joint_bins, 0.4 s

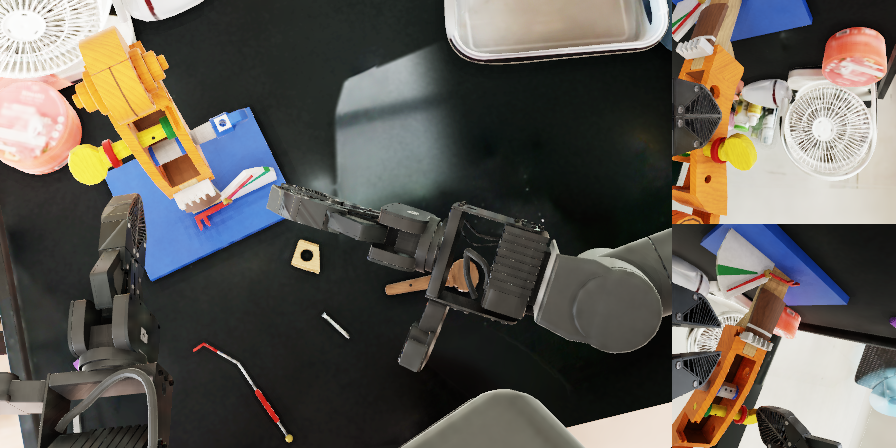R joints -32 -66 91 -135 74 39 5, 365 -26 154, 72 66 -19, -11 39 92, 22. L joints 23 27 -15 -148 110 -13 42, 414 114 212, 86 -37 -34, 36 -2 93, 1. Camera 190 1 928, 16 -8 -98, -46 -89 0

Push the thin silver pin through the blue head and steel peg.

99 110 124 109 119 74 180 51 128 128 128 128 129 128 128 5
